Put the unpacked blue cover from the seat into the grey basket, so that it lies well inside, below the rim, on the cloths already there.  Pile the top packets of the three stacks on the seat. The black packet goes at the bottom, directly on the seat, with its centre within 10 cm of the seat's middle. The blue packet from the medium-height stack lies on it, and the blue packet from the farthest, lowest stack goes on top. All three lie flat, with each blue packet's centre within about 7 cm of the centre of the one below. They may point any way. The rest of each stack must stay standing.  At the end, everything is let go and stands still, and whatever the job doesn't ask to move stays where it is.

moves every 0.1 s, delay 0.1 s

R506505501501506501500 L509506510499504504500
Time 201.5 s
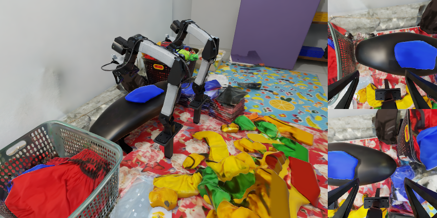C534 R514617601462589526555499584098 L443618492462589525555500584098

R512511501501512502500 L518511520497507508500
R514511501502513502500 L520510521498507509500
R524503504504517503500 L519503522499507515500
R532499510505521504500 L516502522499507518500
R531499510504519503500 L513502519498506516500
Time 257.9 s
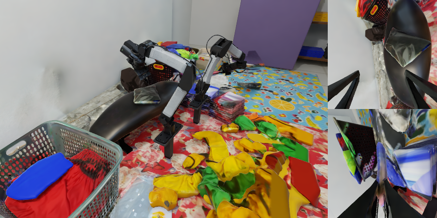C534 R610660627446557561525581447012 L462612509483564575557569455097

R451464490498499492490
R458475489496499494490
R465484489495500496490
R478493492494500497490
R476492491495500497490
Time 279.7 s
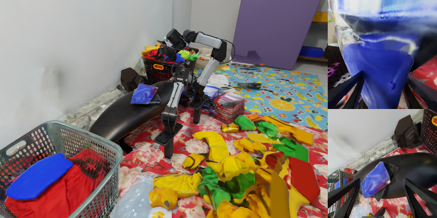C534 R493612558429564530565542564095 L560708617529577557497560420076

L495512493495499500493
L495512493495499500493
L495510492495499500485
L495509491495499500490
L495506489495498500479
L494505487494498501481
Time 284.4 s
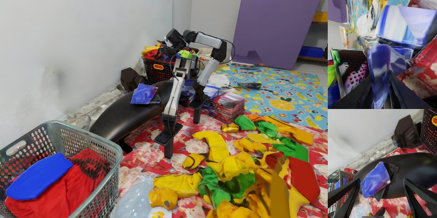C534 R493612558429564530565542564095 L566672612531572562490568427030

L500502498
hold
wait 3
L502495499499497495490
L505490498500495488490
L506484496500491481490
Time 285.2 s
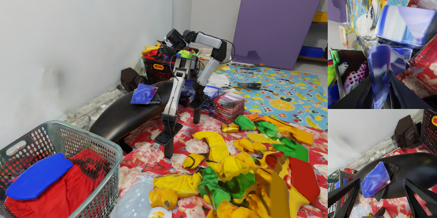C534 R493612558429564530565542564095 L565672612531572562493567426030

L508478496500490476490
L508472496501489473490
L507469496502488471490
L503468491502488471490
L499467489503487470490
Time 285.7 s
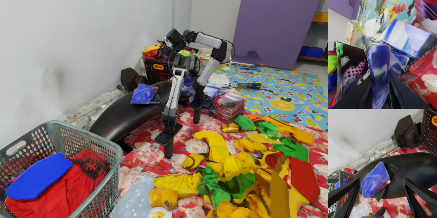C534 R493612558429564530565542564095 L566666607538564567517566427030

L493464484505487471490
L489461480507486471490
L485461478509487475490
L483461479510488478490
L483464483511489483490
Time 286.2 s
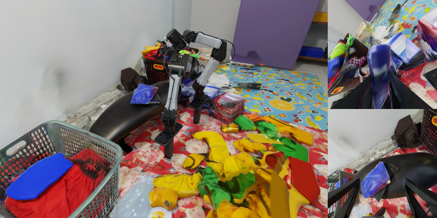C534 R493612558429564530565542564095 L562656595543550575546560434029

L478469483511489487490
L475473482511488491490
L471476480511487494490
L477480489509489496490
L476481489510490498490
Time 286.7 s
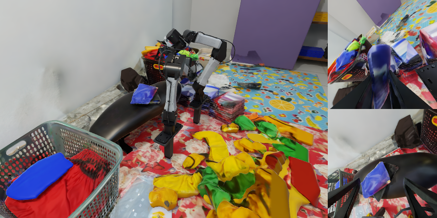C534 R493612558429564530565542564095 L554647583540537584558560446029

L473483487510490500490
L467486479510489502490
L474486487508491502490
L473484488510491505490
L471486486510491508490
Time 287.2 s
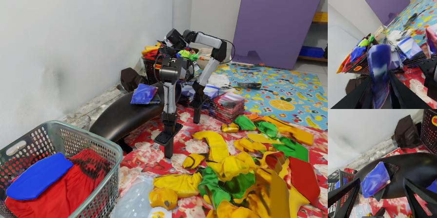C534 R493612558429564530565542564095 L546641573532529590562565457029

L465490479509490511490
L472491486508492509490
L471490487508493512490
L468495485507493515490
L465497482506493516490
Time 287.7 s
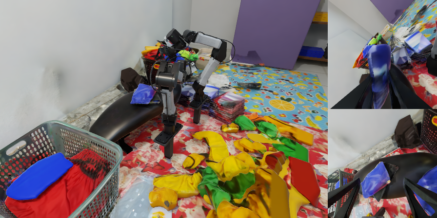C534 R493612558429564530565542564095 L536636564523522595557576469029

L463496481506495519490
L462498482505497523490
L472506488501499520490
L475510490499502521490
L478513491498506523490
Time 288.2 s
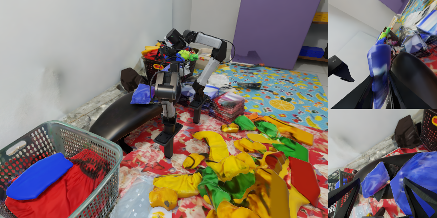C534 R493612558429564530565542564095 L520630556511513598542589483029

L473516490498508526490
L474516489498509528490
L476520488496509528490
L477525487494507528490
L478529483491499523490
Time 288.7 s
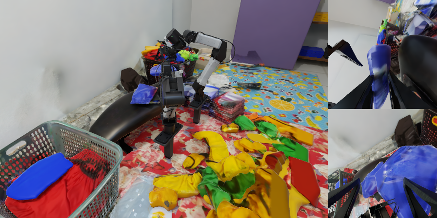C534 R493612558429564530565542564095 L506631550508515599513598484029

L479532479489492518490
L480532477489485511490
L476531477489478506490
L476530478489474502490
L476530477489472499490
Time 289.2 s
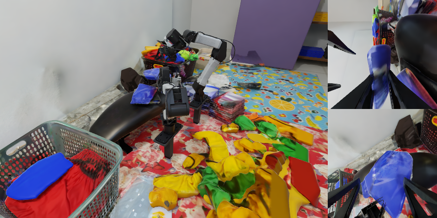C534 R493612558429564530565542564095 L498638540490521597497598479029

L474528476490469497490
L473527476491469495490
L476523482492474496490
L477520483493476496490
L480518484494478496490
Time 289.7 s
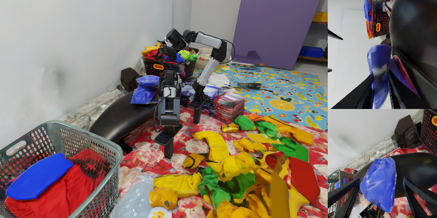C534 R493612558429564530565542564095 L494643533468526591505596474029

L484516485495480496490
L486514486496482497490
L486513487496483497490
L487512488496484498490
L488511488496485498490
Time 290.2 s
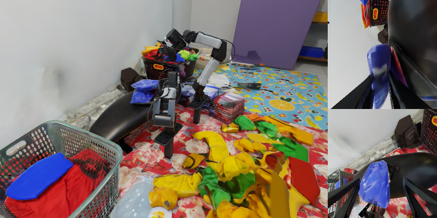C534 R493612558429564530565542564095 L491645529454529584513596474029

L489510488497485498490
L490509490497487499490
L491509492496489499490
L492508494495492500490
L493508495495494501490
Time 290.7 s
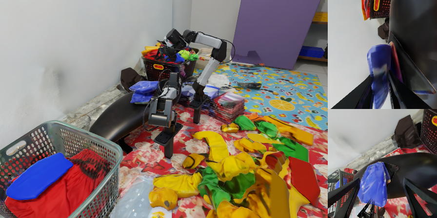C534 R493612558429564530565542564095 L490646526447528580519596478029

L495508496494495501490
L495508497494495501490
L496507498494496501490
L498505498495498501490
L499505498496499501490
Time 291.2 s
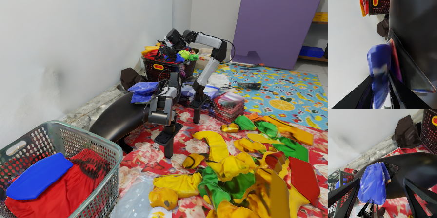C534 R493612558429564530565542564095 L488646526443530577520595478029

L499505498497500501490
L500505498
L500505499
L500504499
L500503500
L501503500
L501503500
L501503500
L500503500
L501503500
L501503500
L501503500
L500503500
L501503500
L502503500
L501503500
L500502500
L501502501504499501490
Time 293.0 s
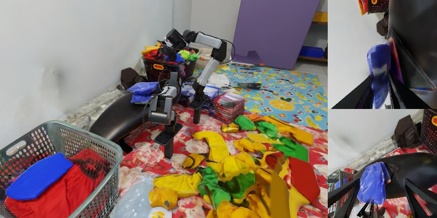C534 R493612558429564530565542564095 L488646525442530576519595477029

L501502502509497502490
L501502503513495503490
L500499503516494503490
L499500503514495502490
L498501503511496500490
L498497502509497499490
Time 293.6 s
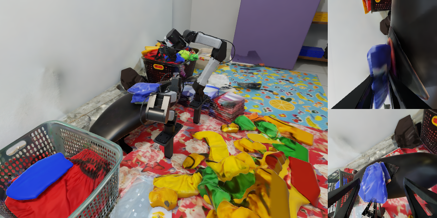C534 R493612558429564530565542564095 L489651526439521576515598485029

L499495501507498499490
L499494501506498499514
L499494501506498499500
L499494501506498499500
L499488501508499498489
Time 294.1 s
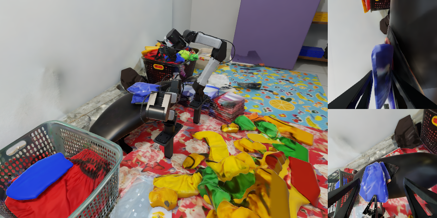C534 R493612558429564530565542564095 L488653526438521575514598484041

L500483502510499497488
L500483502510499497493
L500485502509499498500
L500487502508499498500
L500490502505499499500
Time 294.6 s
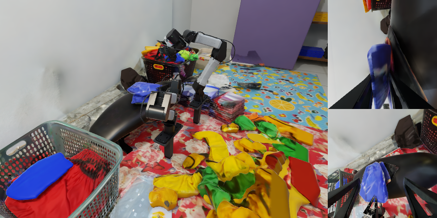C534 R493612558429564530565542564095 L488652526438519576515598487032

L498498502503499499518
L497504502501500500519
L496508502501500500522
L495512502499501500512
L499512501496501499506
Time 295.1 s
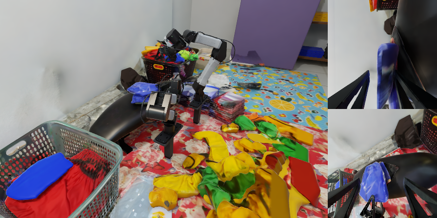C534 R493612558429564530565542564095 L488651526437515576516598494057

L500500500500500500500
L500500500
hold
L500502501
L500503501
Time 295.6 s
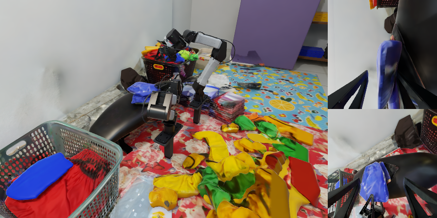C534 R493612558429564530565542564095 L487651526435515575517598495060

L500503501
L500503500
L500504501
L501504501
L502508501495502500500
L503511501492504499500
L507513497491503498500
L510513493491502496500
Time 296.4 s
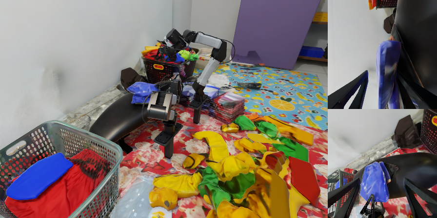C534 R493612558429564530565542564095 L487653526436518575516598490060

L513508488493501495500
L514502485494500495500
L512499479496497496500
L510501474497495498500
L506496478495495499500
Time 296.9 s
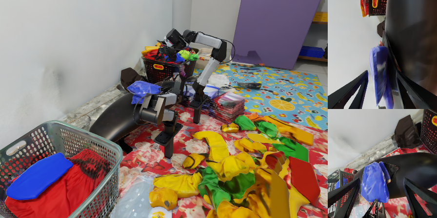C534 R493612558429564530565542564095 L496656522444527579522596483060

L500490483494494500500
L494474488491494496500
L492464490489496493500
L493461488489496493500
L495468486489495495500
